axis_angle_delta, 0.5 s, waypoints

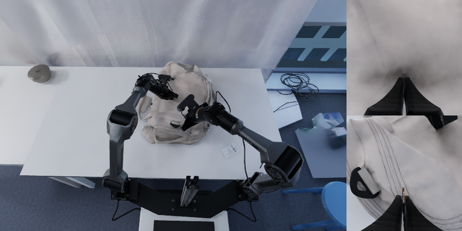R 279 -10 201, 39 37 -84, 75 -65 6, 1. L 457 67 103, 18 -52 -84, -48 -79 38, 0. Camera -148 43 945, 51 1 -86, 1 -100 -1

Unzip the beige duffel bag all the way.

right position: 3.7 8.0 -1.1; rotation: 0.91 -0.16 -0.38 16.8; gripper: 0.0
left position: -0.6 0.1 -1.5; rotation: 0.42 0.89 -0.21 2.3
